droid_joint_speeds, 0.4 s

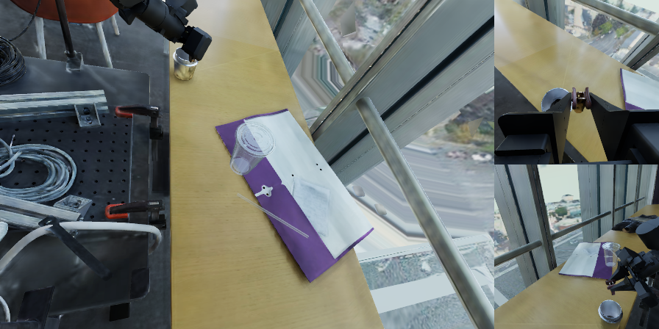R joints 35 113 67 10 2 -9, 438 298 135, 68 43 -60, 62 -77 15, 24. Camera 347 -320 518, 37 50 -79, 93 -16 33

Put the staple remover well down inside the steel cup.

[0.14, 0.07, -0.09, 0.44, -0.01, 0.36, 0.79]
